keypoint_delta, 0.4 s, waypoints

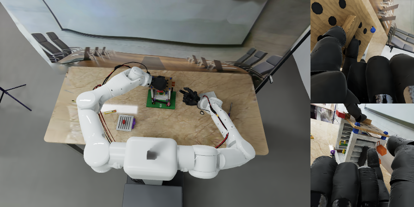R 172 1076 676, -50 -39 78, 53 -84 -8, 27, tips 7 -128 188, 10 -164 189, -3 -130 114, 11 -124 105, 25 -126 96. L 30 1065 715, 6 86 50, 99 0 -12, 11, tips -8 146 197, -10 154 183, -25 138 99, -4 131 97, 12 130 94. Camera 1308, -1 88 47, 100 1 0

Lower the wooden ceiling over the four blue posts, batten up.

R500499501497504500502496499t500500500i500500500l500500500 L502510499489500501512500499t500500500i500500500
